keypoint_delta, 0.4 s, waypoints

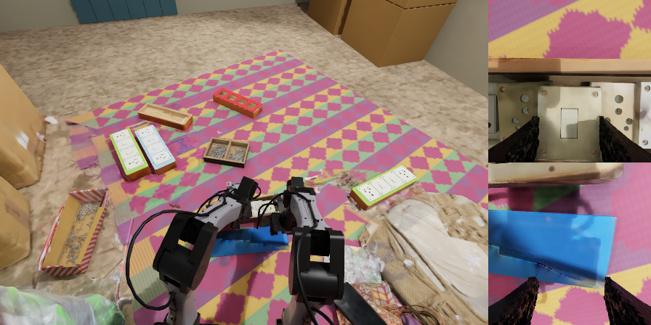R 131 819 370, -18 98 3, 98 17 11, 59. L -28 833 461, -8 90 44, 99 1 15, 51. Camera 881, 0 76 65, 100 0 0

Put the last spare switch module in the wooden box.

R500500500504501501496499500 L501503502495500498504500499
